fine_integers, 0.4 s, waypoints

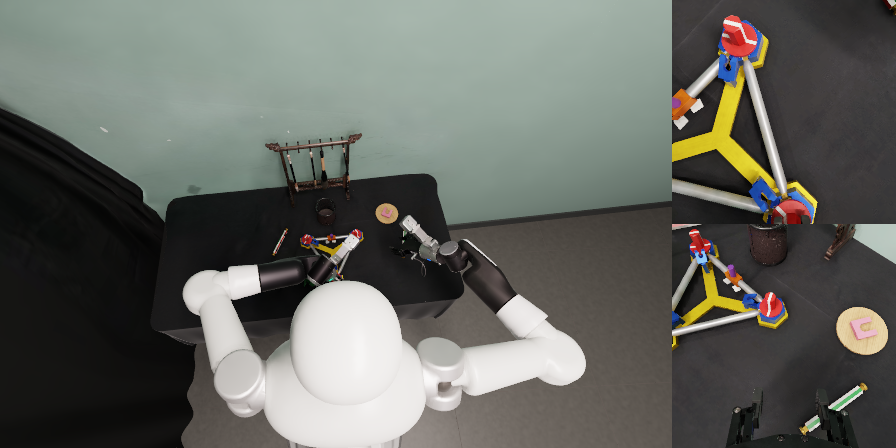R 446 -235 152, 50 50 -70, 71 -71 0, 51. L 361 5 63, 20 -17 -96, -67 -74 -1, 18. Camera 0 -2 1267, 44 0 -90, -5 -100 -2
44587,-23472,15235,-24565,-10152,-10247,5113,36051,467,6306,28235,-10911,3838,1767

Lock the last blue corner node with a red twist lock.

44581,-23456,15225,-24570,-10159,-10250,5190,35955,469,5808,28235,-10916,3838,0
